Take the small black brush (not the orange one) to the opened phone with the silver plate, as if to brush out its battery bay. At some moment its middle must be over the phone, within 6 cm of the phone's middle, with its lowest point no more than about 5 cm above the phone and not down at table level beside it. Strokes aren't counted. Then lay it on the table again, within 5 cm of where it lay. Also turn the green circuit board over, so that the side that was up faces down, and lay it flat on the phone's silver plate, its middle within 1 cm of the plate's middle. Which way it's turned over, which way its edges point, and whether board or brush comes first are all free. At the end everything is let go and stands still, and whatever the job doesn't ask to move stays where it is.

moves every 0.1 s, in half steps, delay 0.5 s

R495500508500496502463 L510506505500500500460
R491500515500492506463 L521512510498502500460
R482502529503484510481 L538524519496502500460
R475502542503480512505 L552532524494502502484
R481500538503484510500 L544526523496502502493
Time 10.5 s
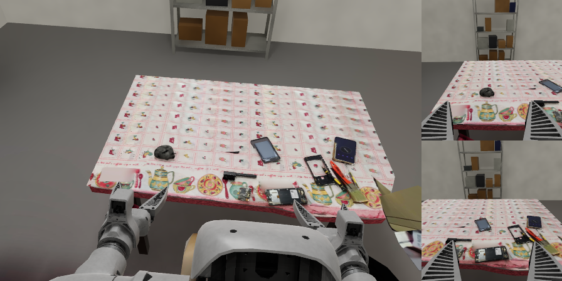C544 R579680379503537593600502496119e553656219 L457678387506534594600501493119e439654226

R479496540505482512500 L542524525496504502500
R475500542505480514500 L550530526496504500500
R475500544503480512500 L552530528496504500500
R476498546503478512500 L552532528494502502500
R474498548505476514500 L554532530494502502500
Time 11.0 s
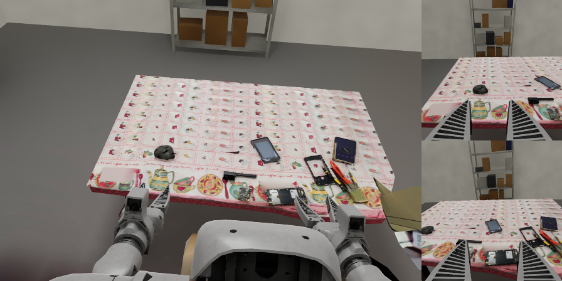C544 R575681384491535593599508507081e557663226 L466682391508537593600501491059e439660232

R476498546505478514500 L554530530496504502500
R478494548505480512500 L552530530496504502500
R478492550505478514500 L554532530494502500500
R480492548505478514500 L552532530494502500500
R482490548507480511500 L554530530496502502500
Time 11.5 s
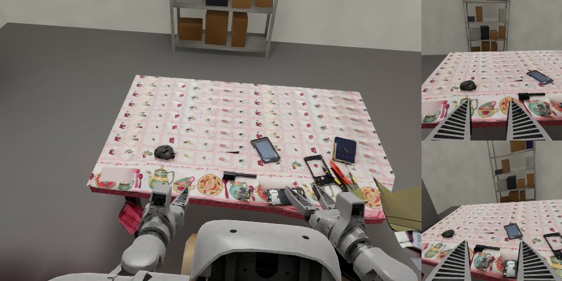C544 R568682394470531590595519525081e565672241 L479690397511541591599501488059e441668244

R478490550507478511500 L557532532496504502500
R474492548505478514500 L554532530496504500500
R478492548505478514500 L552530530496502500500
R476490548505478514500 L556530530494502500500
R480490548507480511500 L556528530494504500500
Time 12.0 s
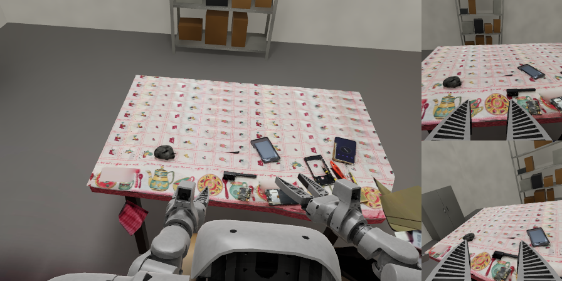C544 R562683405450524583585529543081e575677257 L494698403513545588599501485059e448675257

R480490548507478511500 L556530530496504502500
R478490550505478514500 L556530530496502502500
R480488550505480514500 L557528532496502500500
R482486548507482513500 L559526532496504500500e520502555
R483488545507482511500 L561526531496504500500e519500559
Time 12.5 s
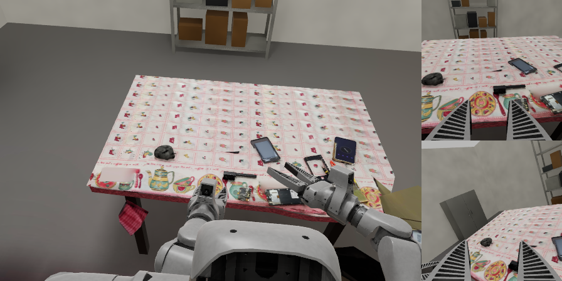C544 R555683415433515572572537559081e582678276 L508707410516549585598501481059e455678268

R485490543505482510500e525464584 L559526532496504500500
R493490535504488506500e525468562 L553530534
R506488528504494504500 L553536536498502500500
R499490518504494504500 L547536532496502500500e508494556
R497490510 L531530532e496496550
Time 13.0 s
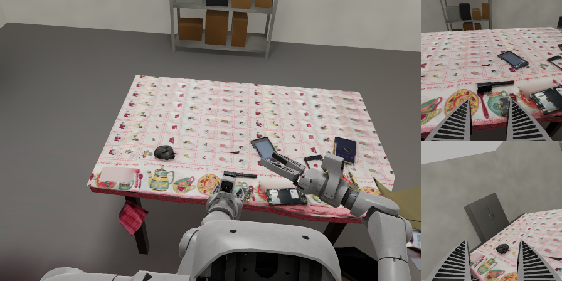C544 R549684425419503559554543572081e586674296 L522716416518554582598501478059e462679280

R498492506e518494501 L512526531
R496498500e521496492 L508526523
R508500503 L507522517
R504498504 L509516515e488498525
R502496502 L507510511e484498525
